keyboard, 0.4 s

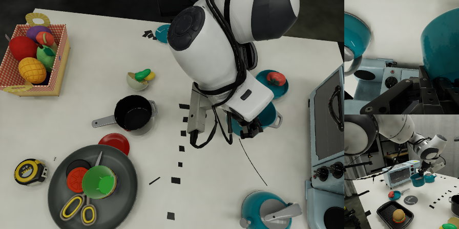R 215 518 209, 57 81 -14, 14 7 99, 7. Camera 676, 0 90 43, 100 0 0

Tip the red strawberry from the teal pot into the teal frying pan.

> a10 f34 s13 i2 e2 l7 x7
